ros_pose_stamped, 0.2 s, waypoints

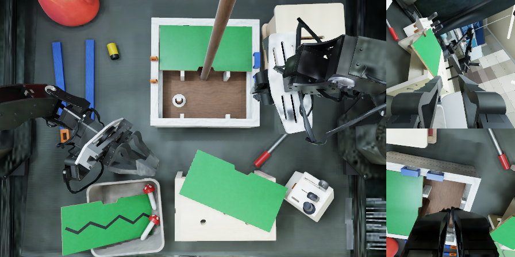R 80 -128 189, 0 17 -99, -98 -17 -3, 0. L -57 64 183, -57 -82 -7, -36 18 91, 24. Camera -2 3 701, 3 -3 -100, 0 -100 3
right_pose: {position: {x: 0.0800, y: -0.1284, z: 0.1893}, orientation: {x: -0.763, y: 0.640, z: 0.057, w: 0.065}}
right_gripper: {position: 0.0000}
left_pose: {position: {x: -0.0570, y: 0.0637, z: 0.1835}, orientation: {x: 0.637, y: -0.357, z: -0.067, w: 0.680}}
left_gripper: {position: 0.0237}

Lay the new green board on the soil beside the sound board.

right_pose: {position: {x: 0.0800, y: -0.1304, z: 0.1793}, orientation: {x: -0.759, y: 0.647, z: 0.052, w: 0.047}}
left_pose: {position: {x: -0.0410, y: 0.0578, z: 0.1755}, orientation: {x: 0.688, y: -0.235, z: -0.127, w: 0.675}}
left_gripper: {position: 0.0241}
